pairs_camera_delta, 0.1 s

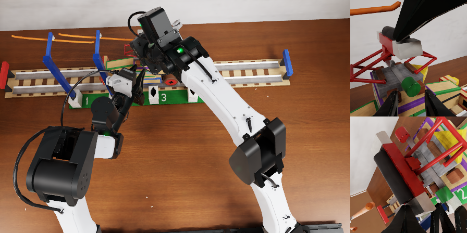R -96 -182 804, -47 -23 85, 49 73 47, 0. L -105 -135 848, 40 -86 31, 91 38 -15, 26. Camera 899, 0 -37 -93

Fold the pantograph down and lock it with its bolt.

R: position x=+5 y=+9 z=+21 rotation rx=-2.5 ry=+1.7 rz=-0.1 | L: position x=+3 y=-6 z=+2 rotation rx=-0.1 ry=+0.0 rz=+0.0 grip=+1
